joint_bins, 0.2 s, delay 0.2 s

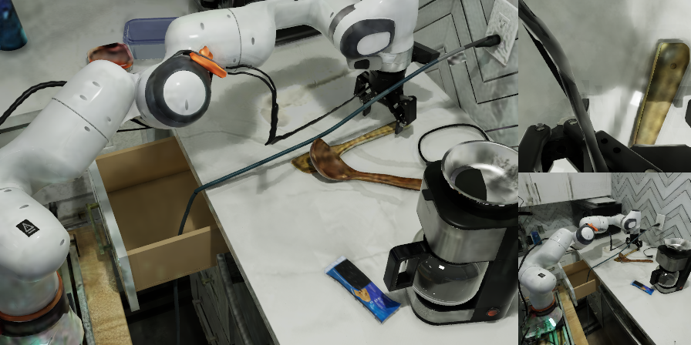R joints 31 64 -41 -43 37 102 160, 785 195 12, 6 0 -100, 40 -92 2, 88. Camera 149 -748 940, 24 67 -70, 94 -34 0

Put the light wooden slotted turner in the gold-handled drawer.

129 129 125 129 131 127 128 254
